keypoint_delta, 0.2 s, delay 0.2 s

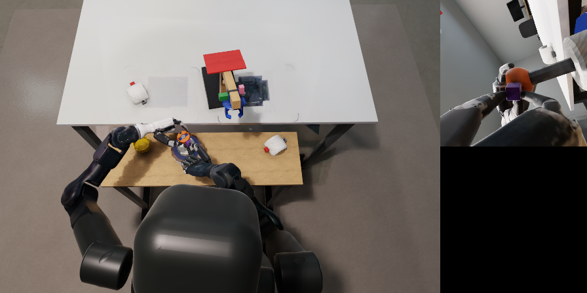R -109 986 406, -54 -15 83, -40 91 -10, 16, tips -1 93 167, 6 134 172, -6 102 117, -26 105 118, -44 107 116. L -129 983 431, 80 52 -31, 36 -1 93, 46, tips -6 75 182, -5 141 187, 9 98 122, 27 101 123, 45 104 119. Camera 1085, 0 93 37, 100 0 0

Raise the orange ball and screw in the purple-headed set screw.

R498498498499519503509489505t500500500i500500500r500500500l500500500 L500500500494500485505500516t500499500
